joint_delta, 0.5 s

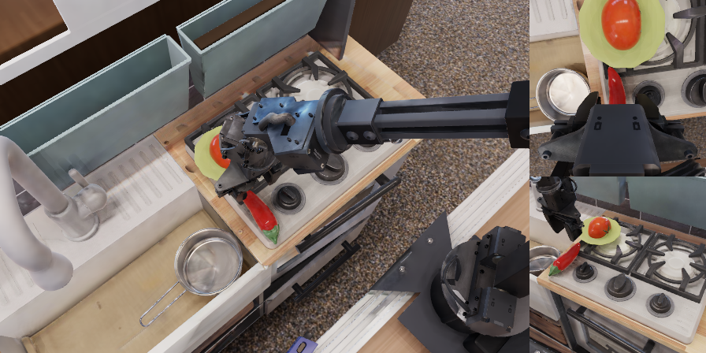R joints 27 3 30 -7 49 37, 267 113 78, 14 -4 -99, -15 -99 2, 37. Camera 84 252 550, 34 -29 -89, -65 -76 1

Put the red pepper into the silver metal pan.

R556477594427398628499
